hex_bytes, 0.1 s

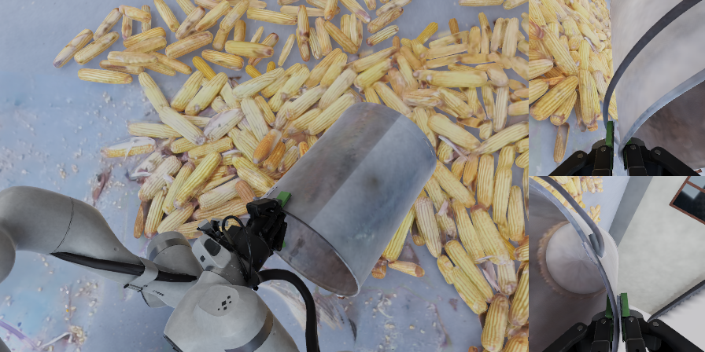R 40 816 385, 52 14 84, -34 -87 36, 6. L 35 1073 387, 89 17 42, 35 -84 -41, 7. Camera 1332, 0 88 48, 100 0 0

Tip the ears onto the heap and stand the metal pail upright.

84079F7978217507F3FE87917C27EA77978F820FFE
